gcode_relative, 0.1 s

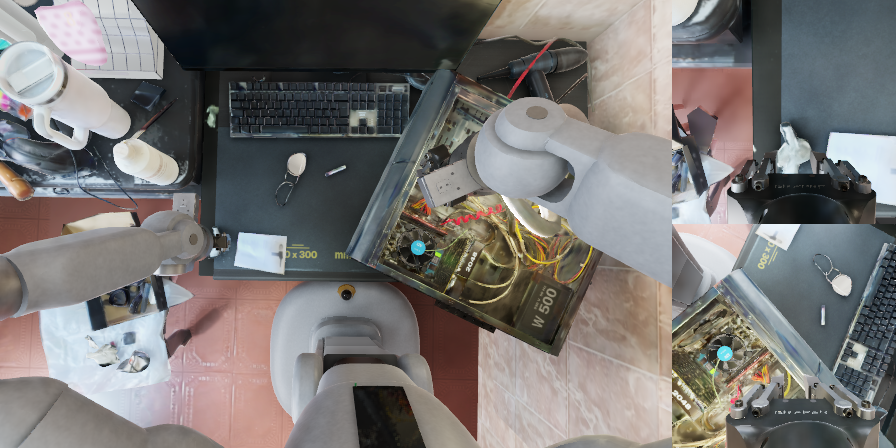R 408 -92 283, 6 13 -99, 91 41 11, 23. L 298 332 16, 0 -1 -100, 0 -100 1, 39. Camera 295 74 971, 5 -2 -100, 2 -100 2

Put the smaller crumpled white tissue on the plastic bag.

T1 G91 G1 X0.0 Y0.0 Z0.0 A0.0 B0.0 C0.0 S23.6
T2 G91 G1 X-3.9 Y5.2 Z22.2 A0.0 B0.0 C0.0 S0.0
